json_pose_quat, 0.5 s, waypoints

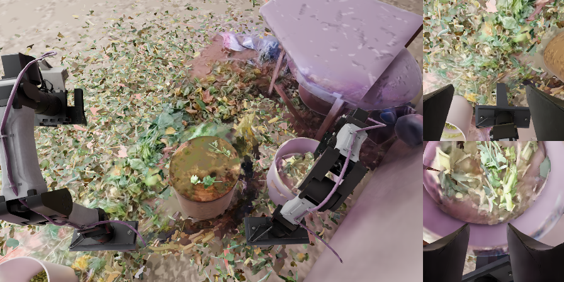R 223 -498 386, 18 -14 -97, -60 -80 0, 44. L 274 360 602, 50 2 -87, 2 -100 -1, 87. Camera -162 -48 1218, 50 -3 -86, -3 -100 2
{"right": {"position": [0.223, -0.498, 0.386], "rotation": [0.036, 0.942, -0.316, 0.106], "gripper": 0.044}, "left": {"position": [0.274, 0.360, 0.602], "rotation": [0.006, -0.967, -0.011, -0.256], "gripper": 0.087}}

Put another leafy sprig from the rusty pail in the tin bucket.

{"right": {"position": [0.308, -0.395, 0.404], "rotation": [0.012, 0.993, -0.074, 0.087], "gripper": 0.043}, "left": {"rotation": [0.006, -0.966, -0.010, -0.257]}}
